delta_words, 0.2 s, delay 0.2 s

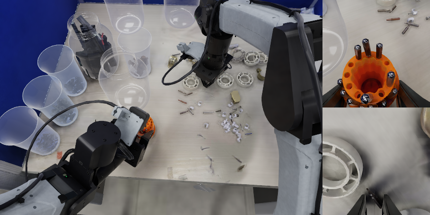R 128 550 356, 1 100 -5, 67 3 74, 18. L -64 521 196, 44 57 69, 84 0 -54, 53. Camera 564, -2 90 44, 100 2 0

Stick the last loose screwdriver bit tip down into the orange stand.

R right 3 up 26 away 5 cw 56 open 1 L right 0 tipaway 0 close 11
